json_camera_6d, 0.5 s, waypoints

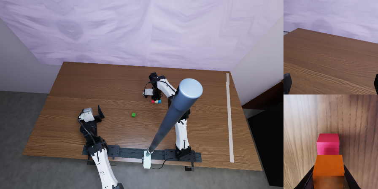R 104 32 1078, -3 49 87, 5 -87 49, 25. L -318 91 861, -24 -79 57, 97 -23 8, 96. Camera 1009, 2 -49 -87
{"right": {"position": [0.104, 0.032, 1.078], "rotation": [-0.998, -0.056, 0.001, 0.049, -0.870, 0.490], "gripper": 0.025}, "left": {"position": [-0.318, 0.091, 0.861], "rotation": [-0.072, -0.566, -0.821, 0.969, -0.234, 0.077], "gripper": 0.096}}

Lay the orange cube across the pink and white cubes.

{"right": {"position": [0.106, 0.037, 1.085], "rotation": [-0.998, -0.057, 0.005, 0.052, -0.870, 0.490], "gripper": 0.000}, "left": {"position": [-0.318, 0.091, 0.861], "rotation": [-0.072, -0.566, -0.821, 0.969, -0.234, 0.077], "gripper": 0.096}}
